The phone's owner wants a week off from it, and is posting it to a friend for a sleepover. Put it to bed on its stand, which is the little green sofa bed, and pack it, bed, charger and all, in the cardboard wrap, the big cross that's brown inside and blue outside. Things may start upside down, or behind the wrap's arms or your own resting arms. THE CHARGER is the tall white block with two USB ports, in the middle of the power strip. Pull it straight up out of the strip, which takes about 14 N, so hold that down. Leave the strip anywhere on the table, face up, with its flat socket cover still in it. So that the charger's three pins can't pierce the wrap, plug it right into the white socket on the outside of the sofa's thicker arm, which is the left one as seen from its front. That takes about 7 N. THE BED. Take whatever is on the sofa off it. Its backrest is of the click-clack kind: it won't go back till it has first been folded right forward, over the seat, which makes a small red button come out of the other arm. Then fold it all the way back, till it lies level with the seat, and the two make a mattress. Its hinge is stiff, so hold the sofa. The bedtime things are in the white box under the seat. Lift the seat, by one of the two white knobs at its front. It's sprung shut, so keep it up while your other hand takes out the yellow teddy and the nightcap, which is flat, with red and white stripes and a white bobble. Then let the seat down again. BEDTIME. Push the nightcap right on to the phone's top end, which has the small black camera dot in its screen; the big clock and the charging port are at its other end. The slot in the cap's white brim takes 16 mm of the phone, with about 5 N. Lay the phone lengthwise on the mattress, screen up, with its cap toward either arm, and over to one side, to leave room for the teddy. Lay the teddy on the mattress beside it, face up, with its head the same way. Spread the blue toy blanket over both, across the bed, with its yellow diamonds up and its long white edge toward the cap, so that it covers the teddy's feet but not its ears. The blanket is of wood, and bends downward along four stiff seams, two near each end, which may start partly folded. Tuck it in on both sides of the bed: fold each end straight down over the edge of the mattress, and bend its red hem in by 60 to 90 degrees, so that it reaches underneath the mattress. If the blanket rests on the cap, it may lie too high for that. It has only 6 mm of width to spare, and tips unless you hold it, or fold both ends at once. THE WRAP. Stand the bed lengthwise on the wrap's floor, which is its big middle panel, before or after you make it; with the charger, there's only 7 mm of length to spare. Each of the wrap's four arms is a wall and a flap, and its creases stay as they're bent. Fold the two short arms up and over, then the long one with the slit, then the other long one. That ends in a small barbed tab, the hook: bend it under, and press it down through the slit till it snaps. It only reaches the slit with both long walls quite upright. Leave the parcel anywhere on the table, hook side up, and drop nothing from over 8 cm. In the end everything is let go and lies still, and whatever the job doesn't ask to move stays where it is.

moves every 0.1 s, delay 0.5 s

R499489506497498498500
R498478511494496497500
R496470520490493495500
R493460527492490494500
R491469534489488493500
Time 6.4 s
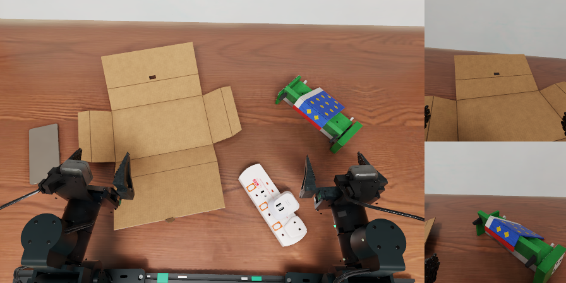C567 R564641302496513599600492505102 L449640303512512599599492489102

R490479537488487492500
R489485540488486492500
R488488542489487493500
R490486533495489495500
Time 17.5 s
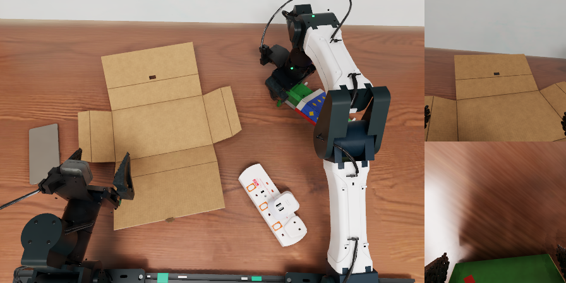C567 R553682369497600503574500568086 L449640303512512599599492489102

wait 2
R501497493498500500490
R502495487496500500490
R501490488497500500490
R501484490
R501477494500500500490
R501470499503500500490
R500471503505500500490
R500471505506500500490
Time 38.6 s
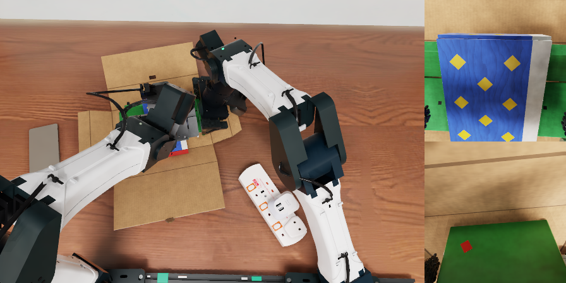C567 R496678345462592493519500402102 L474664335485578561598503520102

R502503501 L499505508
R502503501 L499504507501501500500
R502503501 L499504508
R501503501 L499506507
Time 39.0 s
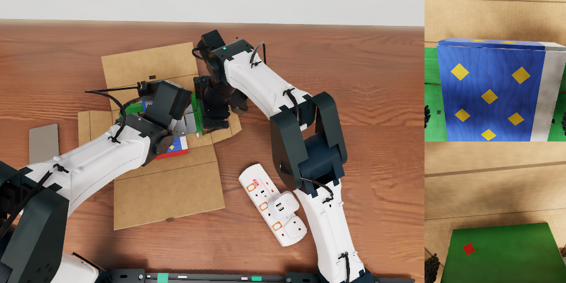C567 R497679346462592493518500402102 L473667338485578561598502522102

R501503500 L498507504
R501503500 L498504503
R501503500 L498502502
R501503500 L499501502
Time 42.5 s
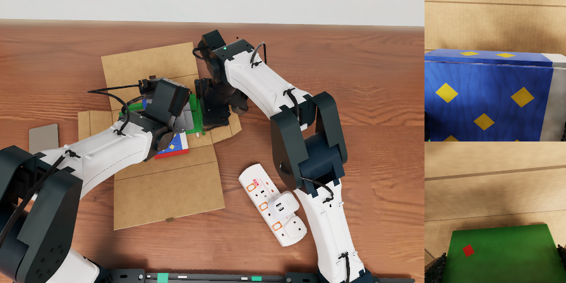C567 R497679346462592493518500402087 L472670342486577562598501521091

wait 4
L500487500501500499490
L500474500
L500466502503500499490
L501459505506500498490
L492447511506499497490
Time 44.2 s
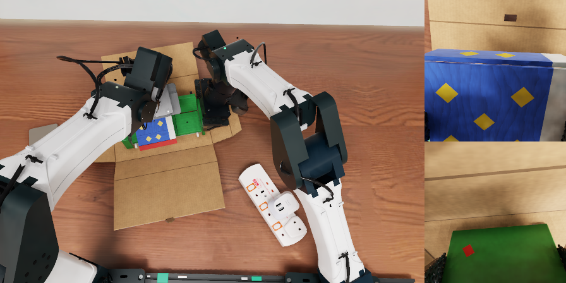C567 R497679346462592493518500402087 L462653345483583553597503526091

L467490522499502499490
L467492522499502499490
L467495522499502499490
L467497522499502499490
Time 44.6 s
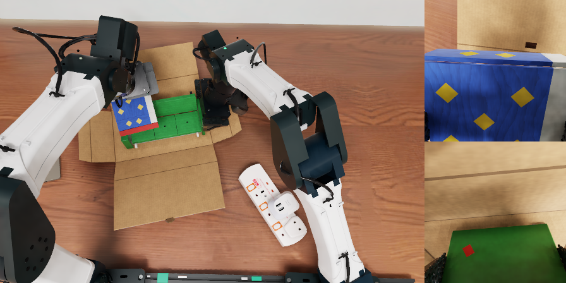C567 R497679346462592493518500402087 L451648351484585549596502528091

L466499523499502499490
L467501522499502500490
L467503522499502500490
L467504522498501500490
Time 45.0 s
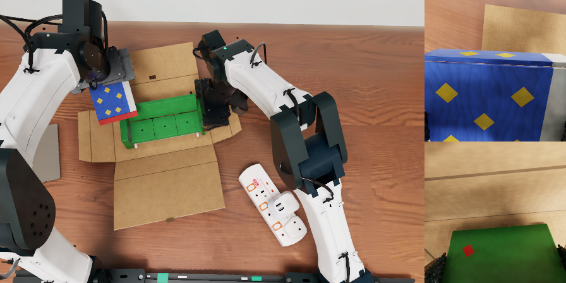C567 R497679346462592493518500402087 L438647357484588545595501530091

L467508522498501499490
L468510522499501499490
L468513521499501499490
L471517520499501500490
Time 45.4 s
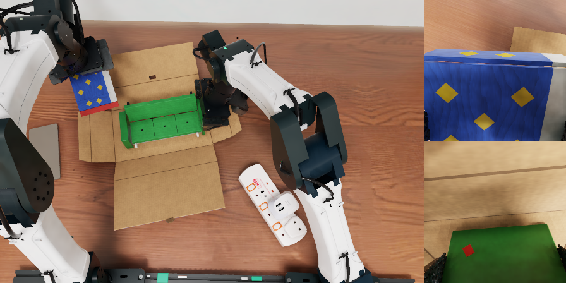C567 R497679346462592493518500402087 L425650364485590541595502532091

L473520519499501500490
L475523517498501500490
L478526516498501500490
L481525514499500500490
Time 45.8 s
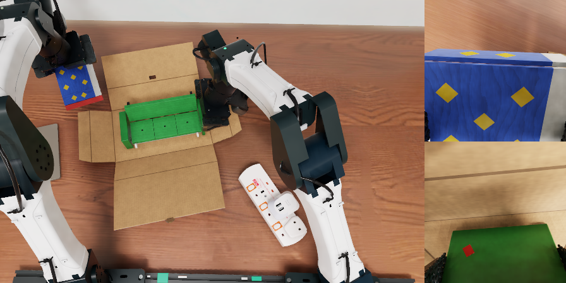C567 R497679346462592493518500402087 L413655370486592536594501534091

L485522512
L492518508500501500490
L496514506
L499510506
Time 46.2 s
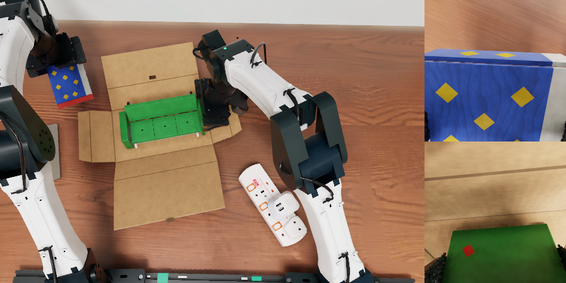C567 R497679346462592493518500402087 L403665375486594532594502535091

L500509504
L501513499
L502511497
L501510500
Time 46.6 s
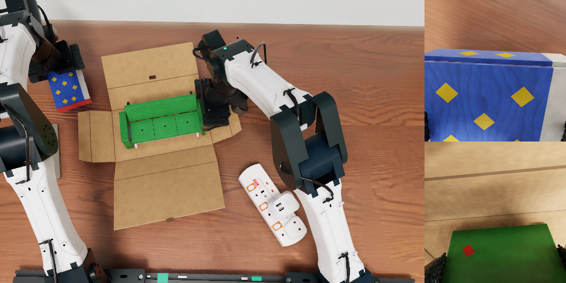C567 R497679346462592493518500402087 L400674377487595529593502536091

L500510501
L500512502501501500490
L500513503
L501511500
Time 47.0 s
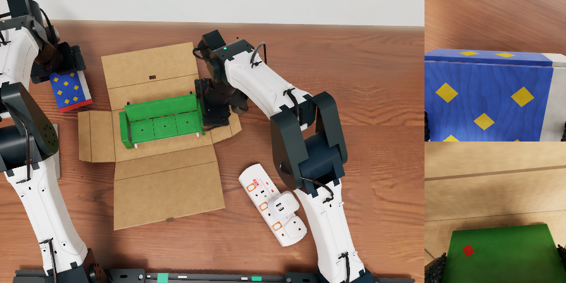C567 R497679346462592493518500402087 L399676378486594531593502536091

L501510499
L501508499
L501507499
L501506499
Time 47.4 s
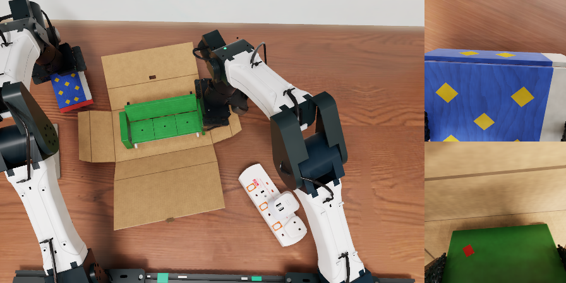C567 R497679346462592493518500402087 L399677379486593533593501535091

L501506499
L501506499
L501506499
L501506499
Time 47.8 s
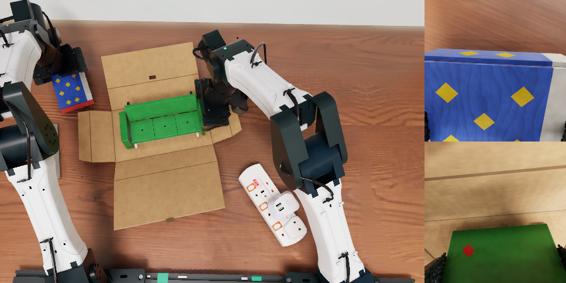C567 R497679346462592493518500402087 L399678379486594533594501535091

L501506498
L501504498
L501502499
hold
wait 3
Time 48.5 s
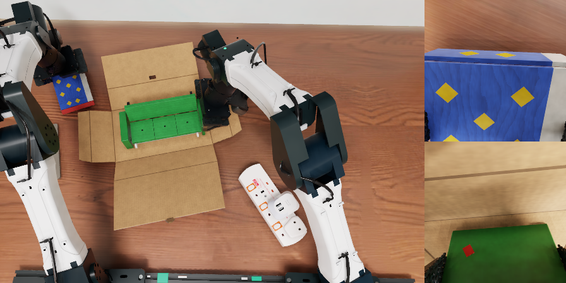C567 R497679346462592493518500402087 L399680379487594532594501535091

L500499501500500501514
L500498501500500501512
L500498501500500500509
hold
hold
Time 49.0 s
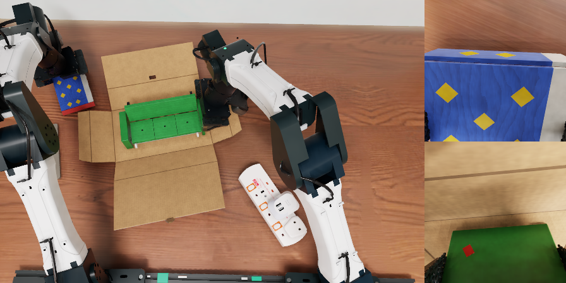C567 R497679346462592493518500402087 L399680379487594532594501535091

L500498501
L500498501
L500498501
L501483498501500501500
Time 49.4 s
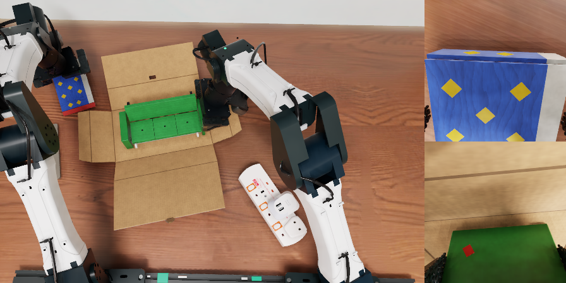C567 R497679346462592493518500402087 L399680379487594532594501535102

L503467495502500501500
L514453493503505501500
L524439493505511500500
L534440496507518500500
L541452497508523499500
L548469494506527498460
L550478492504528497460
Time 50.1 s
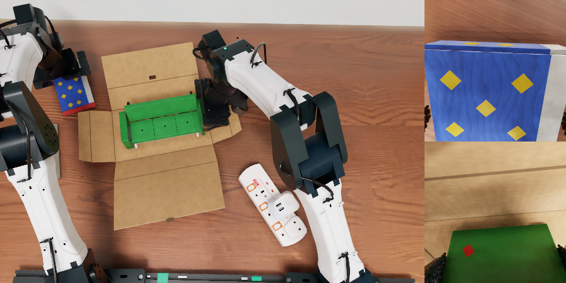C567 R497679346462592493518500402087 L400680376488595528594502534102

L549479490504528497460
L548475490505529497460
L549471490505529497460
L549471490506529497469
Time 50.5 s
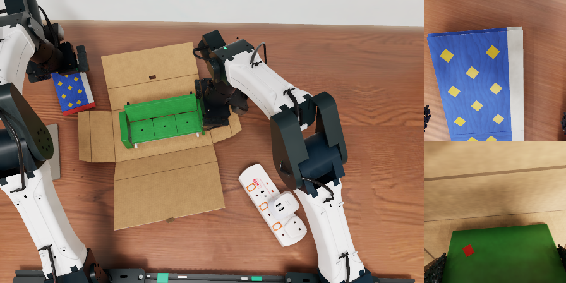C567 R497679346462592493518500402087 L409669373495594533598499517081

L549473488505529496484
L549475487505529496500
L549475488505529496500
L549475487506529496500
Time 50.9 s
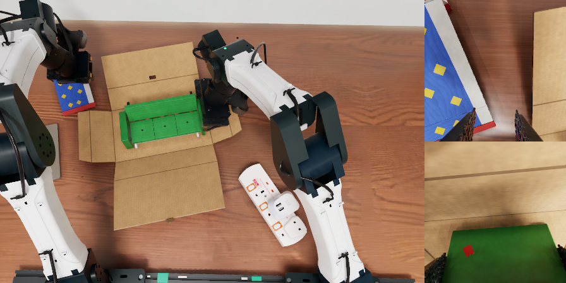C567 R497679346462592493518500402087 L421669368509595531599494491017

L549472490507529496500
L548469491508529496500
L548471492508529495500
L545472494508527495500
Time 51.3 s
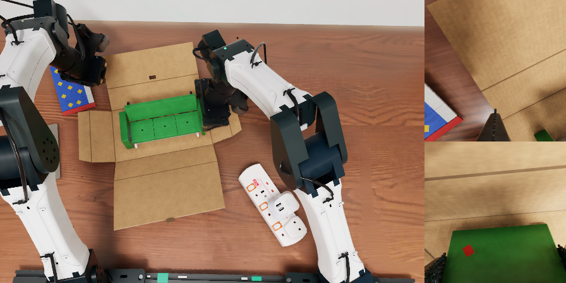C567 R497679346462592493518500402087 L434666363521594526593489464000

L535473499508521496500
L530476500508518496500
L526481499507515497500
L525485497505514497500
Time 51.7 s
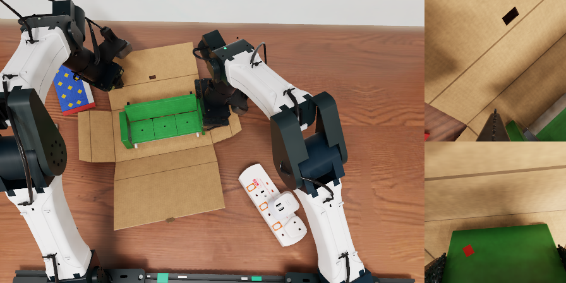C567 R497679346462592493518500402087 L447665358532593518579485441000

L524486497504513497500
L519486499504509497500
L515489502504507497500
L512493501503506497500
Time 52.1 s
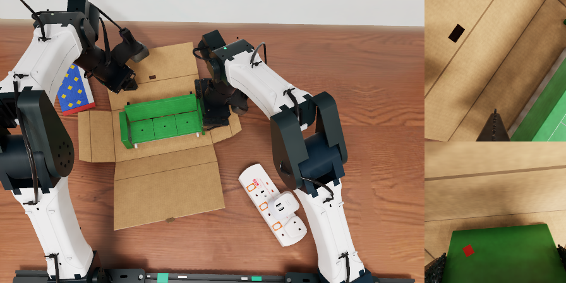C567 R497679346462592493518500402087 L455663356538592514566484427000

L512496500503505498500
L513499499502505498500
L513502498501505498500
L512502497500504498500
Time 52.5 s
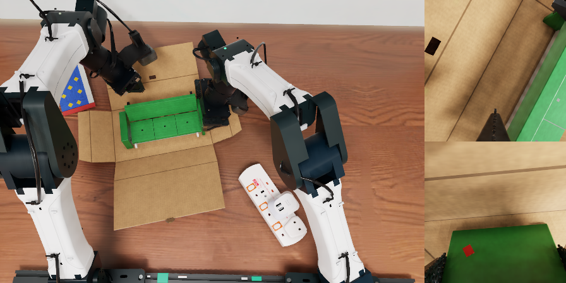C567 R497679346462592493518500402087 L459662354540591511559483421000

L511502497500503498500
L510502497500503498500
L510502497499503498500
L510501497500502498500
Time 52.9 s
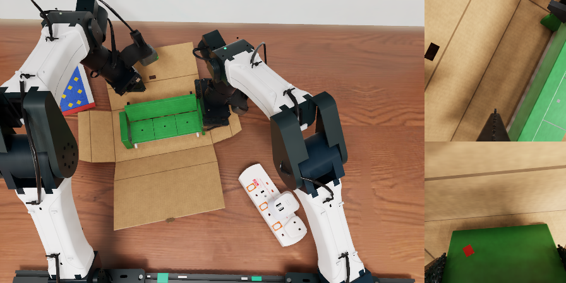C567 R497679346462592493518500402087 L459662355541590511557485419000

L510501497500502498500
L510500497499502498500
L510499497500502498500
L510498498
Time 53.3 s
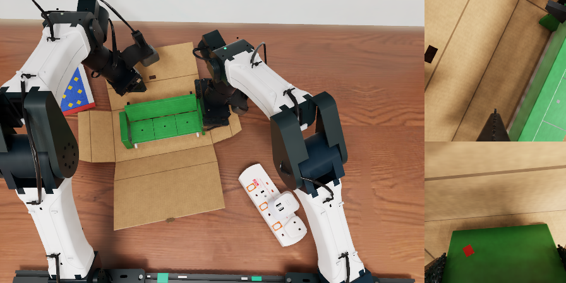C567 R497679346462592493518500402087 L459663355541590511556485418000

L510498497
L510499497
L510498497
L510499497
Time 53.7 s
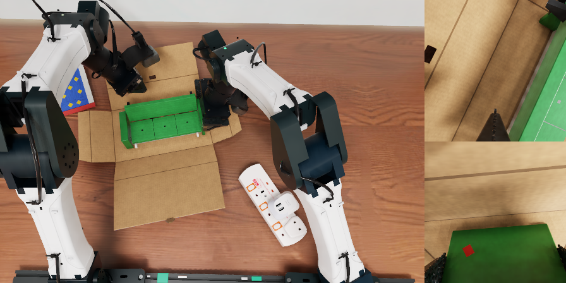C567 R497679346462592493518500402087 L460663355541590511556485418000

L510498498
L510498498
L510498498
L510498498
L510498498
L508498498
L505499498
L502499499
hold
L500498500
L500498500
L500498500
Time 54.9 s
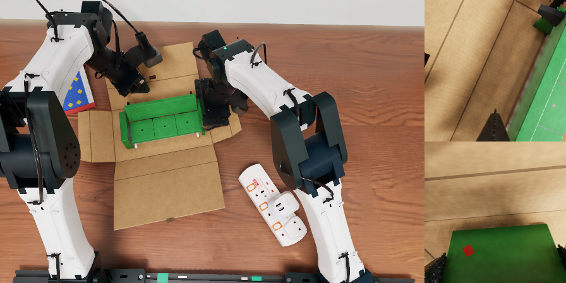C567 R497679346462592493518500402087 L462663354543590510554483418000

L500498500
L500497500
L500497500
L500497501
L501508501
L501519501500500500500
L503515494
L504506490500499499500
L505499484501497500500
L505488479502494501500
L505483472501492501500
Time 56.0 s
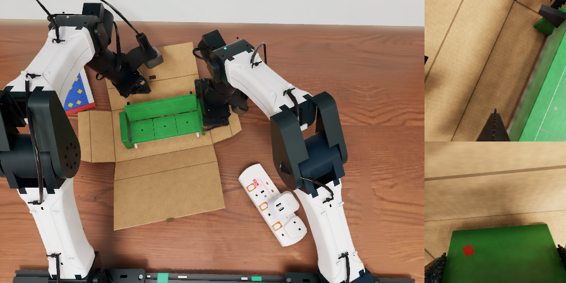C567 R497679346462592493518500402087 L462666355543589512554485417000

L506488469499491502500
L505499466497490502500
R501502500498503499490 L505507464496489502500
R502502500498503499490 L504514463495488502500
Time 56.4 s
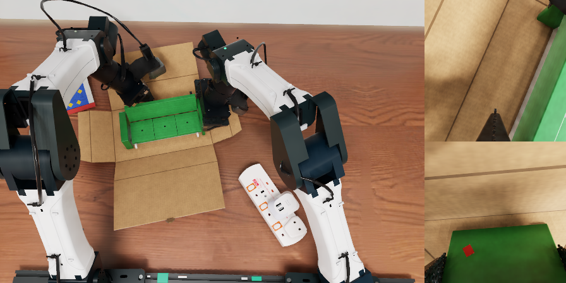C567 R497679346462592493520501402087 L463669351544589514555486417000

R501501501498503499490 L502519462494488503500
R501501500498503499490 L500523466493488503500
R501501501499503499490 L497522471494489504500
R501501501499503499490 L496522477492492504500
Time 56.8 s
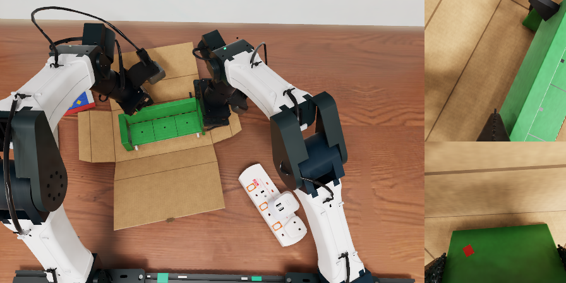C567 R497678346462592493522501402087 L465665345542588523561492421000

R501502500498503499490 L496521481491495503500
R501501500498503499490 L496520483491496503500
R501501501499503499490 L496519484491497504500
R501501501499503499490 L495509484498493503500
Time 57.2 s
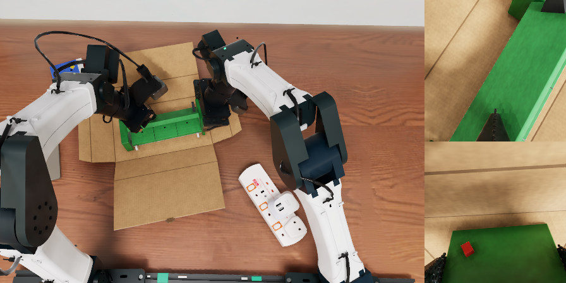C567 R497678346462592493522501402087 L467669336541587527567491426000

R501502500498503499490 L495497487505488502500
R501501500498503499490 L495492485509485501500
R501501500498503499490 L496487488510484500500
R501501501499503499490 L496483492512483499500
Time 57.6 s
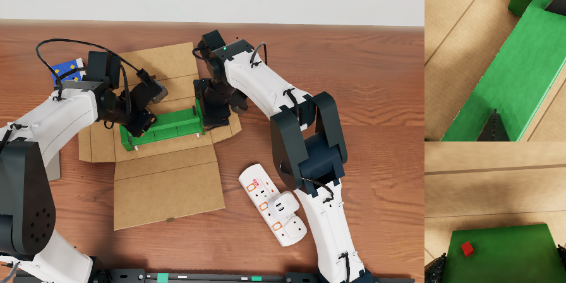C567 R497678346462592493522501402087 L467669336541587528569491428000

R501501501499503499490 L496479497514482498500
R501501500499503499490 L497487486512484499500
R501501500498503499490 L498499476508487500500
R501502500498503499490 L497506477503490500500
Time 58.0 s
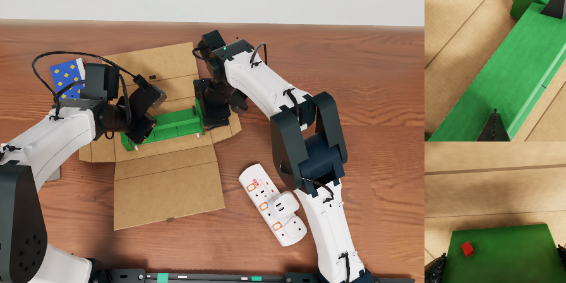C567 R497678346462592493522501402087 L467668333539582542575498433000

R501501501499503499490 L493511491501491501500
R501501500499503499490 L491512503500493501500
R501501500499503499490 L492515505499494502500
R501501500498503499490 L492519503498495502500
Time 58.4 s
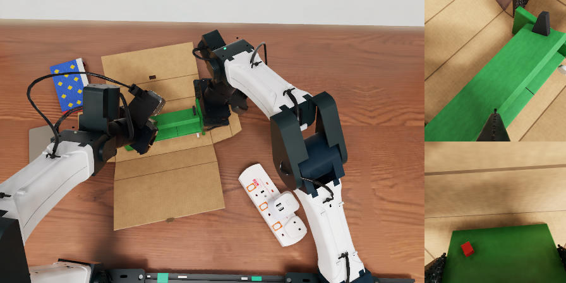C567 R497678346462592493521501402087 L469664329537574556581505441000

R501502500498503499490 L491517502498495502500
R501501501 L491514503498495502500
L492509503499496502500
L492507505499496502500
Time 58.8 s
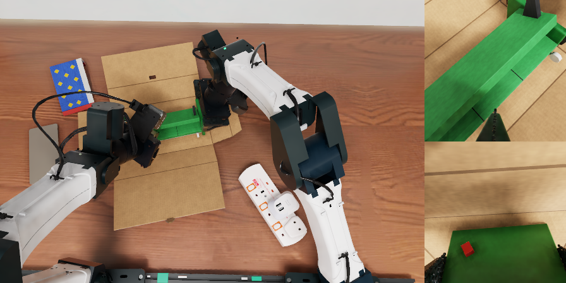C567 R497678346462592493521501402087 L470668326536573558583505444000

L493506507500497502500
L493505510500497502500
L494503511501497502500
L494499511501497501500
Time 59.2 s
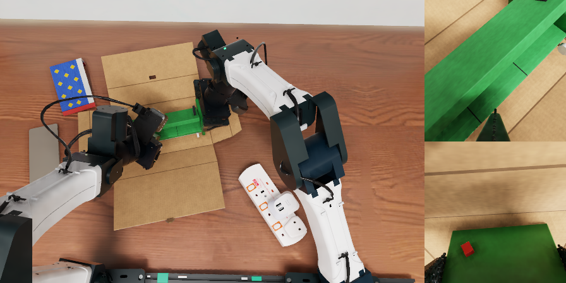C567 R497678346462592493521501402087 L470673326535574557583504444000

L494495511502497501500
L494494511503497501500
L494493512503497501500
L494493511503497501500
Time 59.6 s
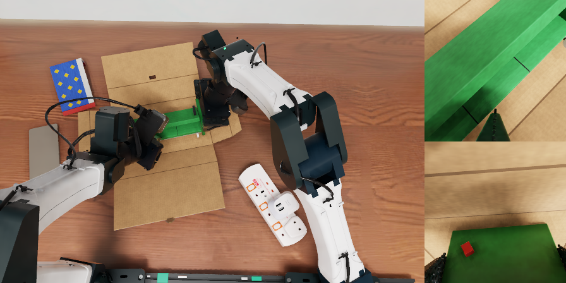C567 R497679346462592493520500402087 L470676326535576555583503444000

L494494511502497501500
L494494511502497501500
L494493511503497501500
L494493511503497501500
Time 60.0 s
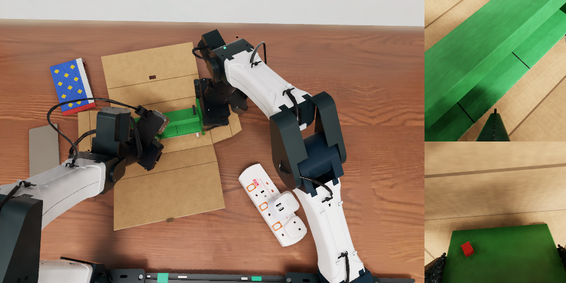C567 R497679346462592493519500402087 L470677326535576555583503444000

L494493511503497501500
L494493511503497501500
L494493511503497501500
L494493511503497501500
L494493510502497501500
L494495508502498501500
L495498505
L496499503
L497499502
L497499502
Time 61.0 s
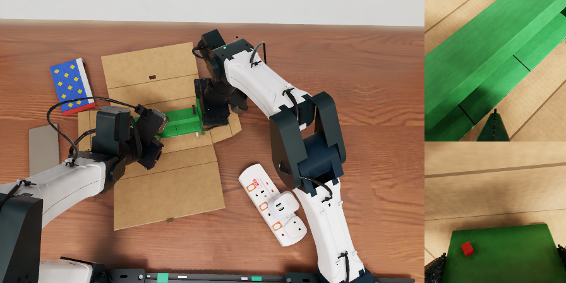C567 R497679346462592493519500402087 L469676327535575557583503444000

L497499502
L497499502
L497499502
L497499502
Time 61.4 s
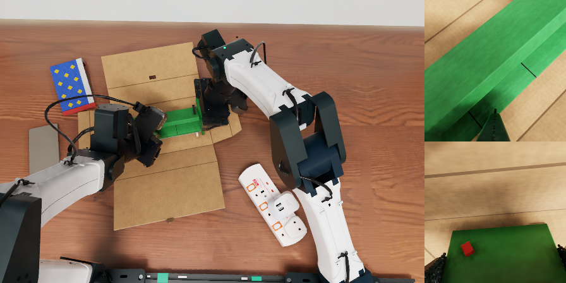C567 R497679346462592493519500402087 L469675328534574557583504445000

L497499502
L498499502
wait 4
L498499504
L497498507
L496497508
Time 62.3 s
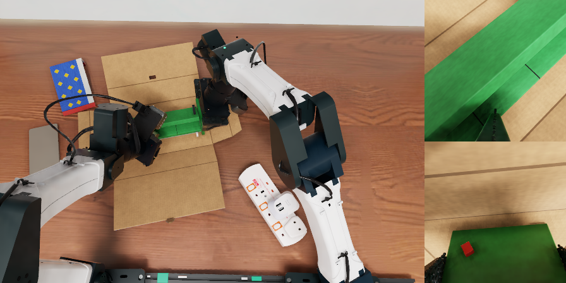C567 R497679346462592493519500402087 L468675328533574558584505446000

L497498506
L498494508
L498490510
L498486512501499499500
L498483514
L497480518502499499500
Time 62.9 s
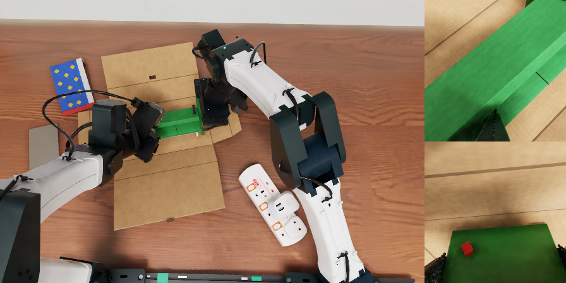C567 R497679346462592493518500402087 L467675330533575557584505446000

L496477521502499499500
R499501498 L494474528500500499500
R499501497500497501490 L491471533500500499500
R498501496500497501490 L489475539497500500500
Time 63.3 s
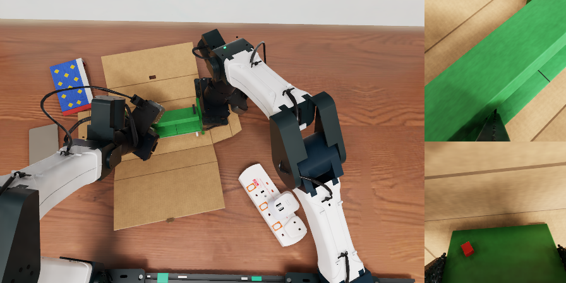C567 R497679347462592493517500402087 L467674331533577554584503445000

R498501495500495501490 L486483541495501501500
R497501495500495501490 L486497538492502501500
R497501495500495501490 L487510531489503501500
R497501495500495501490 L491519523488504500500
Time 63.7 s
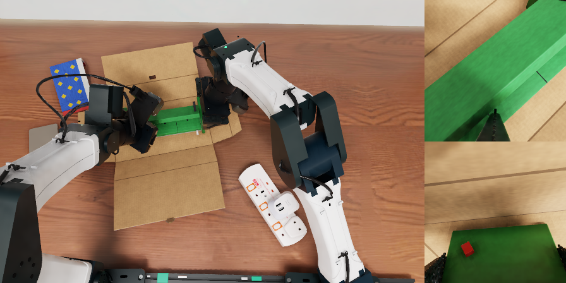C567 R498679348462592495515500401087 L466670334534581547583497445000

R497501495500495501490 L494523519489504499500
R497501495500495501490 L496526514489504499500
R497501495500495501490 L497531507488504499500
R498501495500495501490 L498533501489504499500
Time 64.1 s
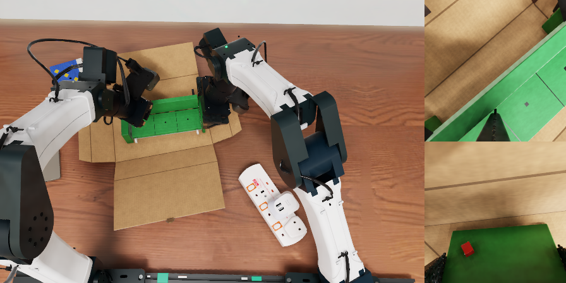C567 R498679348462592495514500401087 L463668345534587535583490444000

R499501496500496501490 L499533495489504500500
R499501496500496501490 L499528495492503500500
R499501496500496501490 L499524495495502501500
R499501496500496501490 L502501497499501499500
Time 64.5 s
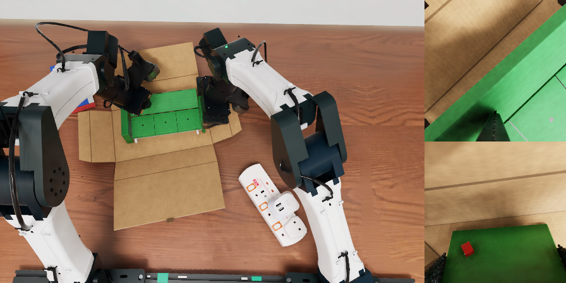C567 R498679348462592495514500401087 L462674350536591522580482443000

R499501496500496501490 L504479501503501497500
R499501496500496501490 L504468496505497498531
R500501496 L505458491507493499531
R501501497 L504456482511487500517
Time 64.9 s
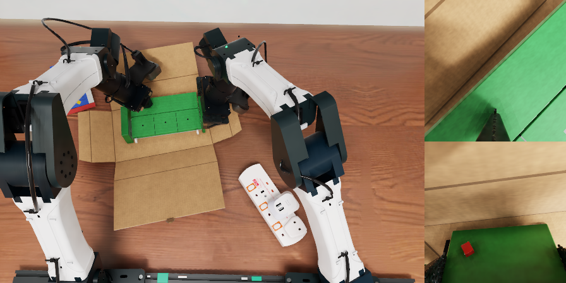C567 R498679348462592495514500401087 L462676352538591517578478442000

R501501497498502499490 L504463475512483500500
R501501497498503499490 L501479465509479500500
R501501497498504499490 L501489461508478500500
R501501497498504499490 L499498458508476500500
